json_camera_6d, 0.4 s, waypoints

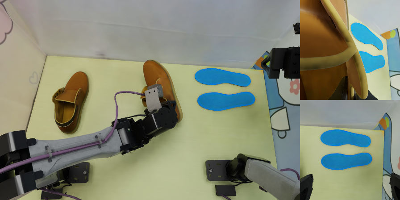R 345 -94 464, 0 -18 98, 100 -1 0, 90. L 76 14 625, 54 -44 72, 72 -21 -66, 7. Camera 728, 1 -29 -96
{"right": {"position": [0.345, -0.094, 0.464], "rotation": [-0.007, -0.983, -0.184, 1.000, -0.007, 0.000], "gripper": 0.090}, "left": {"position": [0.076, 0.014, 0.625], "rotation": [-0.438, -0.876, -0.203, 0.722, -0.208, -0.660], "gripper": 0.007}}

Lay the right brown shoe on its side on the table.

{"right": {"position": [0.345, -0.094, 0.464], "rotation": [-0.007, -0.983, -0.184, 1.000, -0.007, 0.000], "gripper": 0.090}, "left": {"position": [0.160, 0.015, 0.602], "rotation": [-0.807, -0.580, -0.106, 0.323, -0.285, -0.902], "gripper": 0.000}}
